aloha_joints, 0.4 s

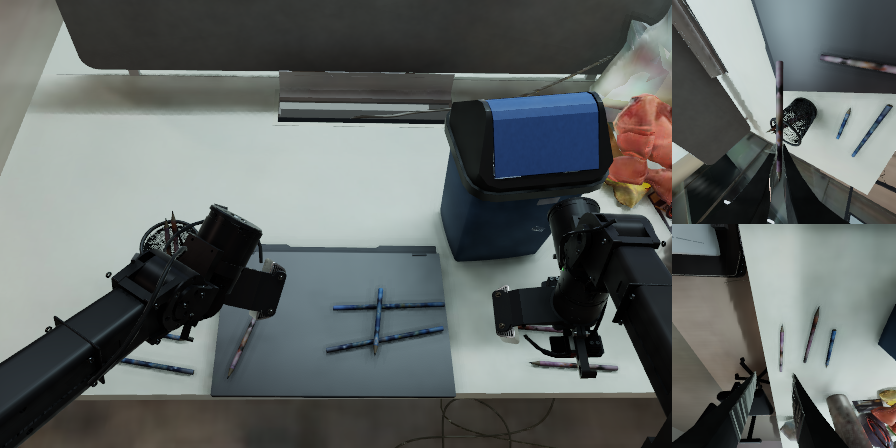R joints 0 104 87 -72 9 -88, 345 -324 114, -1 -17 -99, 100 -1 0, 38. L joints -32 94 77 -41 -30 79, 395 175 171, 63 18 -75, -77 24 -59, 6. Camera -4 -2 856, 57 0 -82, 5 -100 3
[-0.563, 1.644, 1.349, -0.720, -0.520, 1.385, 0.07, -0.009, 1.821, 1.524, -1.250, 0.165, -1.540, 0.43]

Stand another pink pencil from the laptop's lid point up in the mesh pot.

[-0.516, 1.691, 1.470, -0.615, -0.832, 2.212, 0.00, -0.009, 1.821, 1.524, -1.250, 0.165, -1.540, 0.44]
